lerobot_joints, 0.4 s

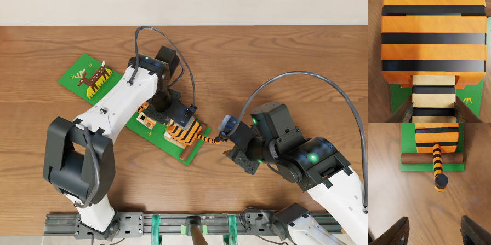R joints 30 62 52 -54 -15 -25, 199 -96 189, 26 41 -87, 84 -54 -1, 46. L joints -25 112 87 -67 13 99, 315 74 108, -11 -19 -98, -85 53 -1, 31. Camera 65 33 784, 33 -1 -95, -1 -100 0
{"right_j1.pos": 30.2, "right_j2.pos": 62.2, "right_j3.pos": 52.2, "right_j4.pos": -54.3, "right_j5.pos": -14.7, "right_j6.pos": -25.3, "right_grip.pos": 50, "left_j1.pos": -24.7, "left_j2.pos": 111.7, "left_j3.pos": 87.4, "left_j4.pos": -66.8, "left_j5.pos": 12.7, "left_j6.pos": 98.5, "left_grip.pos": 34}

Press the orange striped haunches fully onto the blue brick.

{"right_j1.pos": 30.2, "right_j2.pos": 62.2, "right_j3.pos": 52.2, "right_j4.pos": -54.3, "right_j5.pos": -14.7, "right_j6.pos": -25.3, "right_grip.pos": 50, "left_j1.pos": -28.0, "left_j2.pos": 111.6, "left_j3.pos": 82.8, "left_j4.pos": -64.1, "left_j5.pos": 16.4, "left_j6.pos": 96.1, "left_grip.pos": 0}
